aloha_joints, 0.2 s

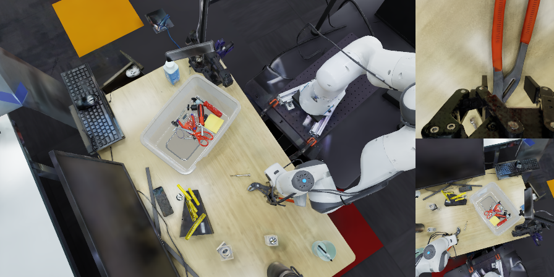R joints 87 44 -53 -137 69 152 28, 438 158 19, 8 -10 -99, 79 62 0, 56. Camera 719 84 1252, -18 -22 -96, -77 64 0
[1.518, 0.776, -0.932, -2.399, 1.197, 2.646, 0.488, 0.64]

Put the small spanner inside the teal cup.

[1.676, 0.684, -1.151, -2.464, 1.026, 2.560, 0.583, 0.63]
